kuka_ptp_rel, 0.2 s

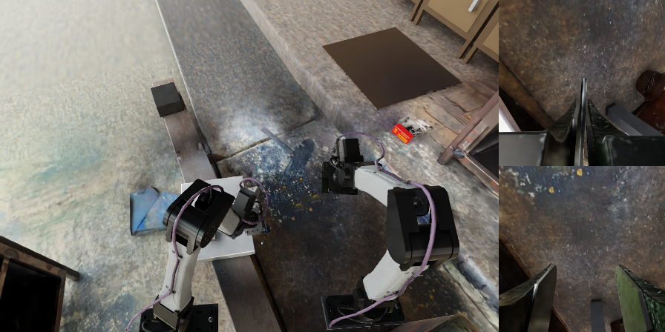R joints 1 98 56 -20 3 7, 360 -248 427, 46 -5 -89, -12 -99 -1, 56. L joints -33 123 44 27 16 -37, 287 -16 308, 34 -55 -76, -13 -83 54, 5. Camera -90 47 1266, 56 -2 -83, -6 -100 -2

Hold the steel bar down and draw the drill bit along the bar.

R: PTP_REL {A1 -3.09, A2 -1.82, A3 -1.27, A4 -0.94, A5 -0.98, A6 -2.47}
R: GRIP(60.4)
L: PTP_REL {A1 -5.23, A2 7.07, A3 4.90, A4 3.58, A5 -2.29, A6 6.73}
L: GRIP(0.0)
